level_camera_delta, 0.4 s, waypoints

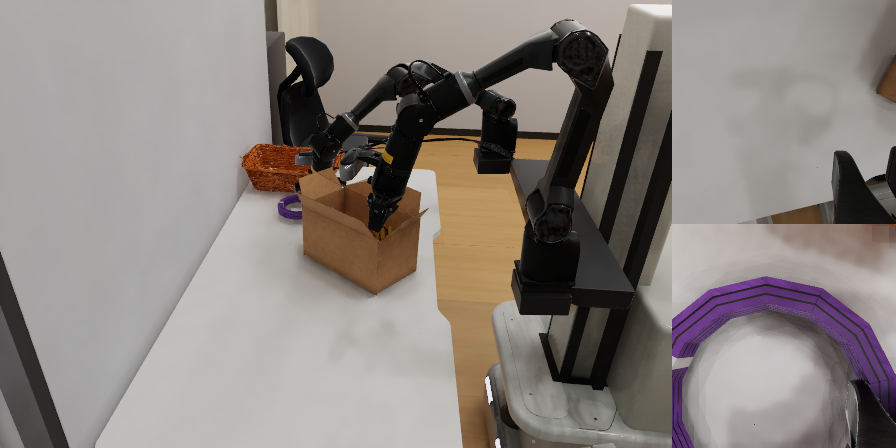R -50 725 1418, -9 92 38, 97 -1 26, 14. L 75 501 898, -24 97 8, 32 0 95, 23. Camera 758, 0 49 87, 100 0 0

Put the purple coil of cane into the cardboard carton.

R570460490450520497486 L500500500499499500501
